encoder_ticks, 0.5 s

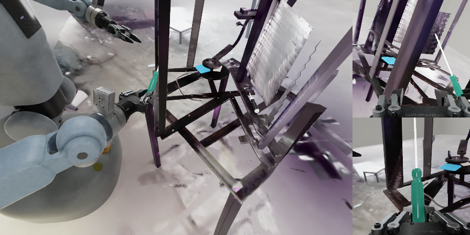R joints -68 52 23 120 28 -25 -41, 402 -31 626, 43 86 -29, 88 -47 -8, 19. L joints 132 -39 -73 -135 -72 5 21, 343 217 689, 77 -59 -24, -49 -79 37, 53. Camera 461 -521 1026, 5 67 -74, 100 -7 0
1276,2643,2309,3415,2366,1759,1586,19,3547,1599,1220,507,1225,2104,2289,53

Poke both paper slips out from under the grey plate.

1254,2663,2308,3405,2418,1780,1614,0,3499,1643,1316,508,1224,2054,2251,52
